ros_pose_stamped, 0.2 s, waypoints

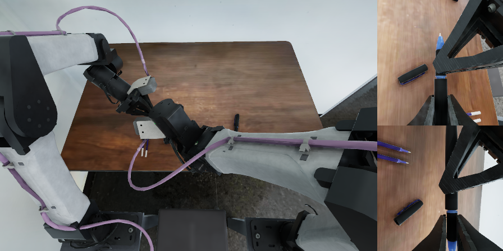R 313 96 103, 71 44 -55, 58 8 81, 10. L 322 139 98, -27 -70 -66, -94 3 35, 12. Camera 53 1 555, 44 4 -90, 4 -100 -3
right_pose: {position: {x: 0.3134, y: 0.0958, z: 0.1032}, orientation: {x: 0.517, y: 0.712, z: 0.439, w: 0.181}}
right_gripper: {position: 0.0095}
left_pose: {position: {x: 0.3219, y: 0.1394, z: 0.0979}, orientation: {x: 0.683, y: -0.605, z: 0.145, w: 0.383}}
left_gripper: {position: 0.0118}

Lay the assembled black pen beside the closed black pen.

right_pose: {position: {x: 0.3138, y: 0.0959, z: 0.1029}, orientation: {x: 0.516, y: 0.711, z: 0.440, w: 0.184}}
right_gripper: {position: 0.0363}
left_pose: {position: {x: 0.3214, y: 0.1374, z: 0.0983}, orientation: {x: 0.680, y: -0.608, z: 0.146, w: 0.383}}
left_gripper: {position: 0.0000}
